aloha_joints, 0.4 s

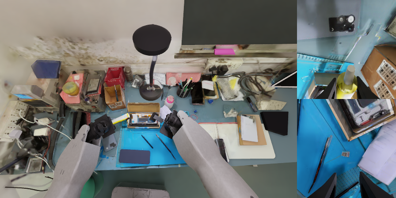R joints -30 -26 49 71 26 -52 63, 590 -141 97, 3 7 -100, 90 -43 0, 32. L joints 7 5 -10 -81 113 -36 -57, 602 173 97, 39 0 -92, 79 51 33, 27. Torso joints -116. Base. Head 0 63. Camera 456 -53 760, 43 3 -90, 6 -100 0
[0.127, 0.082, -0.173, -1.408, 1.974, -0.626, -1.000, 0.31, -0.521, -0.453, 0.853, 1.237, 0.458, -0.909, 1.100, 0.36, -0.116, 0.000, 0.000, 0.000, 0.000, 1.093]

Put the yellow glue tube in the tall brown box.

[0.189, 0.292, -0.376, -1.455, 2.049, -0.425, -1.026, 0.18, -0.521, -0.453, 0.853, 1.237, 0.458, -0.909, 1.100, 0.35, -0.116, 0.000, 0.000, 0.000, 0.000, 1.093]
